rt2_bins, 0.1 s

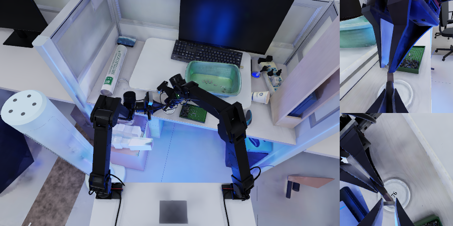R 437 20 22, 30 39 -87, 79 -62 -1, 16. L 435 56 -8, 14 -99 -10, -99 -13 -7, 11. Camera -134 29 873, 51 -2 -86, 0 -100 2

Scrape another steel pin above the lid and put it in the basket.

0 128 128 127 128 128 128 255 128 128 128 128 129 128 255
